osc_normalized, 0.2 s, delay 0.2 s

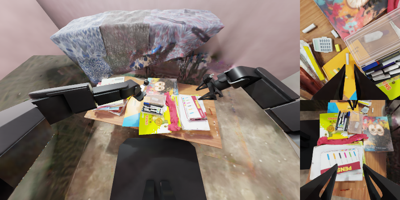R 497 -239 168, 3 58 -81, 100 -6 0, 63. L 543 114 52, 16 -14 -98, -64 -77 0, 21. Base. Camera 217 23 572, 51 4 -86, 2 -100 -4

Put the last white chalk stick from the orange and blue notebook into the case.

[0.000, 0.000, 0.000, 0.000, 0.000, 0.000, -0.25, -0.013, 0.012, -0.030, 0.001, 0.006, 0.007, 0.55, 0.000, 0.000, 0.000]
